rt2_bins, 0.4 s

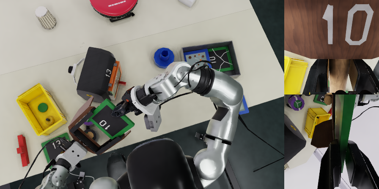R 207 58 298, -5 76 -65, -58 51 64, 7. L 181 203 103, 59 -50 -64, -79 -52 -32, 22. Camera 81 20 955, 23 -7 -97, -28 -96 0

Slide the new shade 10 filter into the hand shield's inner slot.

0 123 146 109 128 128 128 255 128 128 128 128 128 128 255
